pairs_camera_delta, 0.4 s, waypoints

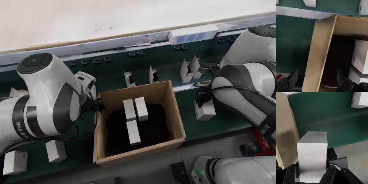R 301 58 596, 2 56 83, 100 2 -4, 49. L -199 98 586, 3 45 89, 95 -29 11, 80. Camera 852, 0 -45 -89

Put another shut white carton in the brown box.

R: position x=-50 y=-6 z=-51 rotation rx=-0.7 ry=-3.7 rz=-3.8 grip=-1 | L: position x=-55 y=+25 z=-8 rotation rx=+0.1 ry=-2.2 rz=-0.3 grip=+1
